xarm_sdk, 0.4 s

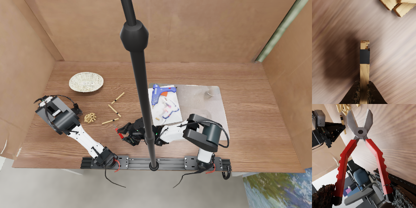R 127 186 115, 11 88 -47, -42 -38 -82, 58. L 223 528 26, -3 -1 -100, -71 -70 2, 7. Camera -173 -12 991, 49 2 -87, 1 -100 -1
right.set_servo_cartesian([127.4, 186.4, 115.1, -119.7, 19.0, -17.8])
right.set_gripper_position(540)
left.set_servo_cartesian([223.0, 527.7, 25.7, 178.6, 0.8, -45.3])
left.set_gripper_position(69)

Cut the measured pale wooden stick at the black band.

right.set_servo_cartesian([116.5, 90.2, 126.9, -113.7, 18.8, -24.7])
right.set_gripper_position(519)
left.set_servo_cartesian([217.0, 521.4, 15.2, 178.5, 0.0, -46.1])
left.set_gripper_position(0)
